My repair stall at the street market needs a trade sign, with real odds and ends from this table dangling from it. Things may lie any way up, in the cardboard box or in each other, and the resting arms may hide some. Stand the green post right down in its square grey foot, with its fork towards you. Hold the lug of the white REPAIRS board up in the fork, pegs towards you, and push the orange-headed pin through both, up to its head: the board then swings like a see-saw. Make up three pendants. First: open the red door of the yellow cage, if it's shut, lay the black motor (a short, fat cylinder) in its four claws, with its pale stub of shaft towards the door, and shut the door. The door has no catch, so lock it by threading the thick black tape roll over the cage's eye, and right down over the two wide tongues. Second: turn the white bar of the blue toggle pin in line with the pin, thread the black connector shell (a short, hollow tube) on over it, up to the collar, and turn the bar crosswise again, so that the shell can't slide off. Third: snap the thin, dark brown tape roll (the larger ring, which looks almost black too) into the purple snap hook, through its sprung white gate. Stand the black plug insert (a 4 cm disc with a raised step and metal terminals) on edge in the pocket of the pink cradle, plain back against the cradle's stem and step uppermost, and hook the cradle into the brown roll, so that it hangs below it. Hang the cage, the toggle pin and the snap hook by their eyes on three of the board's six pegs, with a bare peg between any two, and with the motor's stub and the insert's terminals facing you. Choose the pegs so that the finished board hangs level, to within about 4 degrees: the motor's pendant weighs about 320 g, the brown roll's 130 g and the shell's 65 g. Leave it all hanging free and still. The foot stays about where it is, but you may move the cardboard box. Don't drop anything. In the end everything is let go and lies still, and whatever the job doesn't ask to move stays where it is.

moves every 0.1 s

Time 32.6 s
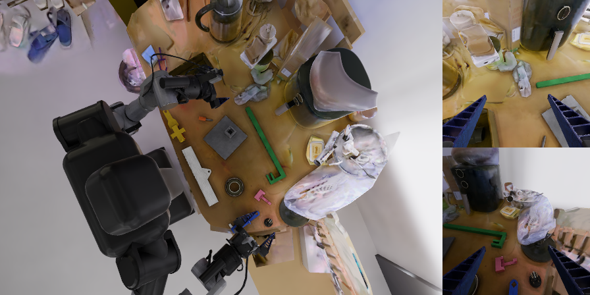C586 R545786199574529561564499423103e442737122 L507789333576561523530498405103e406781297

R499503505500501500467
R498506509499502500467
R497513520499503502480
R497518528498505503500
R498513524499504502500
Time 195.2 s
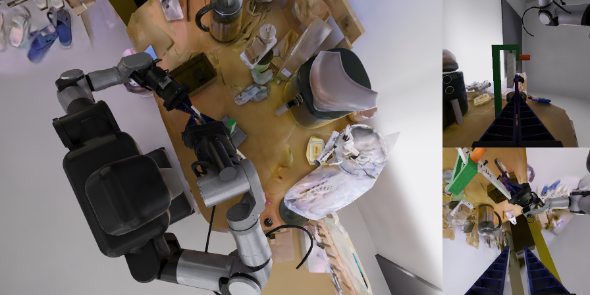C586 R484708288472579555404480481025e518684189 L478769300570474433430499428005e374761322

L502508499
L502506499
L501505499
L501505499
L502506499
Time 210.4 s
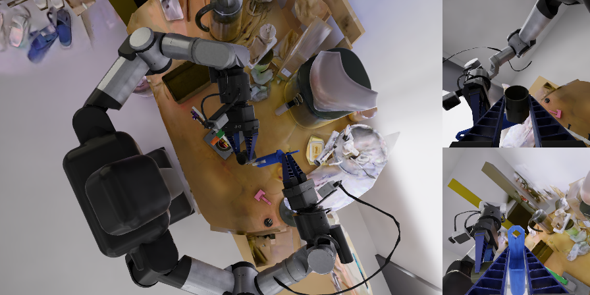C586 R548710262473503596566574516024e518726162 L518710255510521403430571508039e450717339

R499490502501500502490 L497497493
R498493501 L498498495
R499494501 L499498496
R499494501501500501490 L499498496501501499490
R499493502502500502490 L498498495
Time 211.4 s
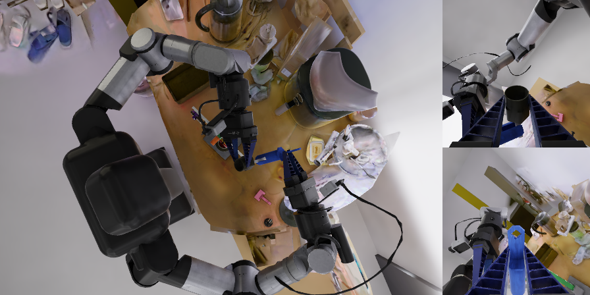C586 R547706264473500596564575518023e519726163 L516709251508522403431572510039e451717338

R499498500
R499498500
R499498500
R499498500
R499498500
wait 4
L502502498499501501490
L503504496
R500501500 L504506498
R501501500 L505506501
L508509502
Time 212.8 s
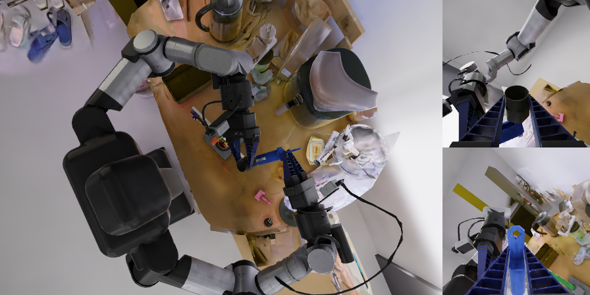C586 R547706264473500596563575518023e519725163 L519711251508521403431572510039e452717337

L510511502
L509509502
L506506501
R502503500499500504490 L502504500500500497490
R504505501498500507490 L499504499501500494490
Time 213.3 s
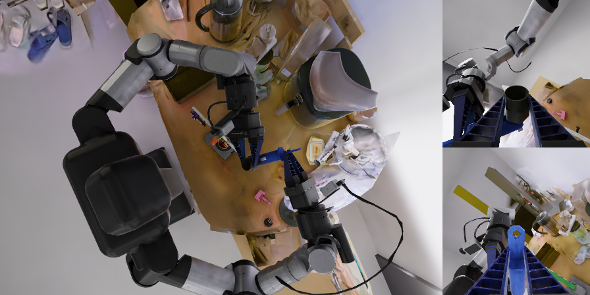C586 R548706264473500596561577517023e519726163 L522715252509521403433574510039e453719336

R506509502496500511490 L497505499503500489490e492498507
R507512502495500515490 L496505499504500486490e489499509
R508514502495501516490 L495507499505500485490
R508514502496501516490 L495507498505500485490
R507513502496500516490 L495506499504500485490
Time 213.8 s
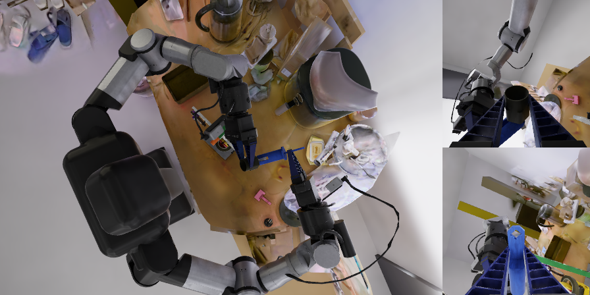C586 R551712264473500596538592510023e520726166 L520718251516526405454587516039e449720339

R506514502495500516490 L496507499504501484490
R505513501495501516490 L497507499504500484490
R504513501496501514490 L497507499504500486490
R503510500497500509490 L497505499503500492490
R502509500498500508490 L499503500502500493490
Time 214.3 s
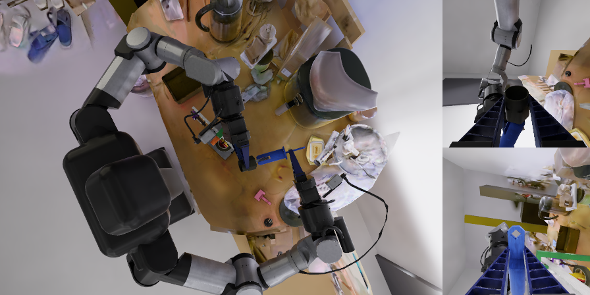C586 R553718265473501596516599504023e520728168 L519721251522528406476594523039e445723342

R501507500498500508490 L499503500502500492490
R501508500498500508490 L499504500502500493490
R501507500498501507490 L499503500501500494490
R501506500498501505490 L500502500501500496490
R500506500498500505490 L499502500501500496490
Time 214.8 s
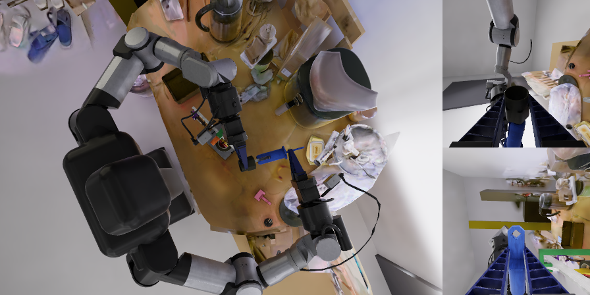C586 R553721265474501597505600501023e520729168 L519722251525528407486596525039e443725343

R501506499498500506490 L500502500502500494490
R501505500499500505490 L500503500501500495490
R500503500
hold
hold
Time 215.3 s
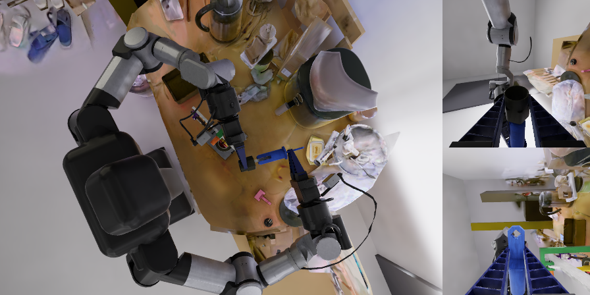C586 R554722265474500597500600500023e520729169 L519723251527528408491596526039e442726343

hold
L501500501
L503499502
L506500502500500499490
L508499502
L509499503
